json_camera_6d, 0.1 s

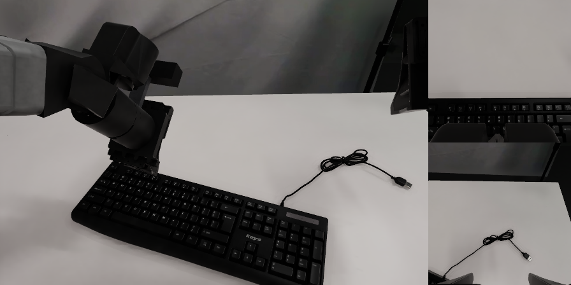R 286 -47 388, 2 -1 100, 100 -4 -2, 74. L -104 49 488, 22 28 93, 94 19 -28, 0. Camera 459, -2 -74 -67
{"right": {"position": [0.286, -0.047, 0.388], "rotation": [-0.043, -0.999, -0.008, 0.999, -0.043, -0.017], "gripper": 0.074}, "left": {"position": [-0.104, 0.049, 0.488], "rotation": [0.259, -0.940, 0.223, 0.941, 0.193, -0.278], "gripper": 0.000}}

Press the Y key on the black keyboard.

{"right": {"position": [0.286, -0.046, 0.388], "rotation": [-0.043, -0.999, -0.007, 0.999, -0.043, -0.016], "gripper": 0.074}, "left": {"position": [-0.103, 0.048, 0.489], "rotation": [0.257, -0.941, 0.220, 0.941, 0.193, -0.277], "gripper": 0.000}}
